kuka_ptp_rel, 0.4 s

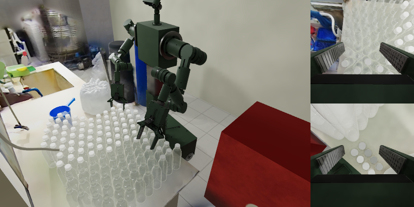R joints 146 -107 8 69 42 -77 -148, 454 60 73, 22 27 -94, 78 -63 0, 85. L joints -117 -74 78 -120 -12 119 -5, 544 627 262, 49 10 -86, 22 -98 1, 85. Torso joints 246. Base. Camera 857 1192 945, -46 -69 -56, -83 55 0

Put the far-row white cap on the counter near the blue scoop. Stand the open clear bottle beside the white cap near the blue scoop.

L: PTP_REL {A1 2.88, A2 -0.61, A3 -7.41, A4 4.45, A5 7.20, A6 -5.95, A7 1.55}
